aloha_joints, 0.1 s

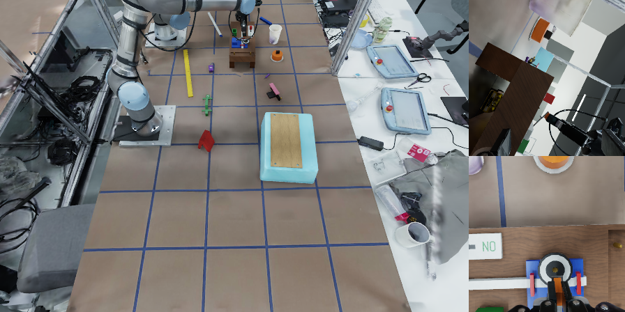R joints 127 -59 77 -112 -94 38, 495 151 156, 7 0 -100, -2 -100 0, 9. L joints -43 -129 -100 -131 34 63, 511 406 114, 23 -97 0, 46 10 88, 87. Camera 434 -1117 997, 0 49 -87, 100 -1 -1
[-0.747, -2.248, -1.744, -2.288, 0.597, 1.095, 1.00, 2.220, -1.022, 1.338, -1.955, -1.634, 0.668, 0.10]

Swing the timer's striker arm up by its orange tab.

[-0.747, -2.248, -1.744, -2.288, 0.597, 1.095, 1.00, 2.265, -1.077, 1.457, -2.139, -1.740, 0.705, 0.00]
